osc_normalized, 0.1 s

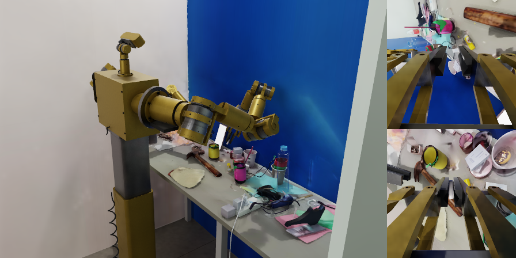R 495 -108 170, 1 46 -89, 50 -77 -39, 8. L 445 -2 185, 17 -82 -55, 1 56 -83, 21. Camera -727 -1442 890, 55 76 -34, 81 -59 0

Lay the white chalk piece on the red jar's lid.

[0.029, -0.114, 0.003, -0.072, -0.085, 0.171, 1.00, 0.000, 0.000, 0.000, 0.000, 0.000, 0.000, 0.51]
